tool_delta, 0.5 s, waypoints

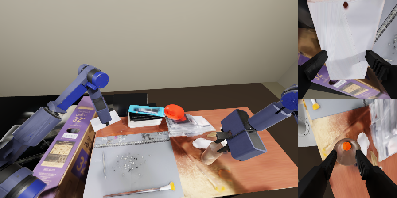R 286 499 225, -26 96 3, 11 0 99, 32. L -218 541 384, 0 100 0, 52 0 -85, 62. Base. Camera 654, 0 72 70, 100 -1 0

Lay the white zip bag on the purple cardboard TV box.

R500500500500500500499 L366492531498500435496 B500500499
